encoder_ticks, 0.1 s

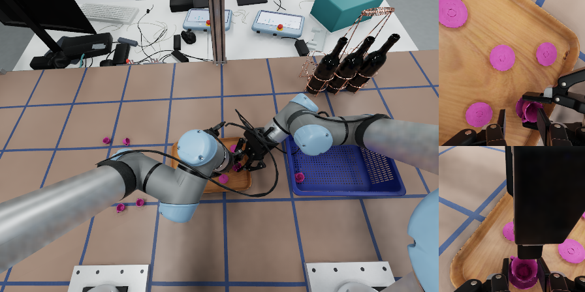R joints 91 -63 112 -114 -50 -129, 436 -56 34, -37 63 -68, 87 50 -1, 35. L joints -116 -109 -120 -26 82 -58, 426 -31 64, 15 -25 -96, 48 -83 30, 39. Camera 225 -13 697, 41 3 -91, -2 -100 -5
3085,1328,3326,756,1475,580,35,724,813,683,1756,2981,1386,39

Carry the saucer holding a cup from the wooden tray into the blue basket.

3085,1327,3325,757,1475,579,26,735,815,677,1758,2978,1394,39
